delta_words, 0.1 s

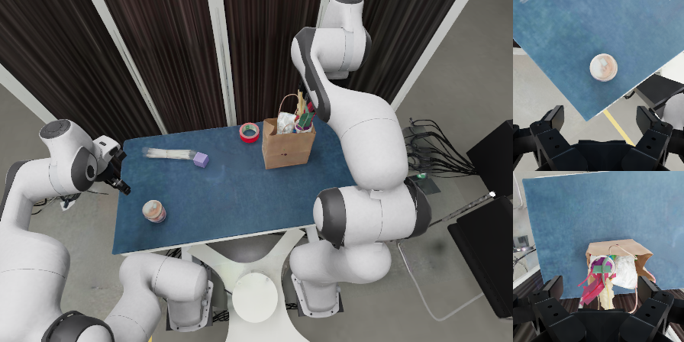R 199 711 660, -2 100 0, -100 -2 -6, 85. L -488 852 398, -1 100 0, 86 0 -51, 82. Camera 1202, -1 88 47, 100 2 0

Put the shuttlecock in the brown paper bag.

R right 8 down 2 near 9 tipright 1 open 1 L right 0 open 1
